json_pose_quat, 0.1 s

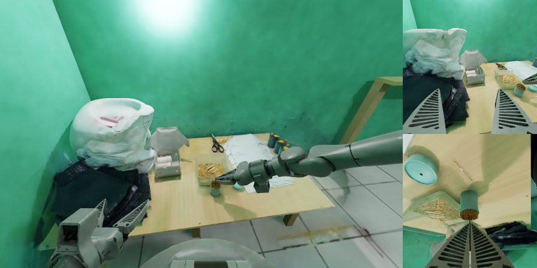R 547 -52 99, 33 71 -63, -91 42 0, 0. L 337 256 231, 93 -1 -37, -1 -100 0, 119. Base. Camera 37 27 678, 84 0 -54, 0 -100 0
{"right": {"position": [0.547, -0.052, 0.099], "rotation": [0.364, -0.485, 0.760, 0.233], "gripper": 0.000}, "left": {"position": [0.337, 0.256, 0.231], "rotation": [0.005, 0.827, -0.005, 0.562], "gripper": 0.119}, "base": [0.000, 0.000, 0.000]}

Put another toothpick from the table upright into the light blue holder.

{"right": {"position": [0.548, -0.052, 0.091], "rotation": [0.363, -0.485, 0.760, 0.234]}}
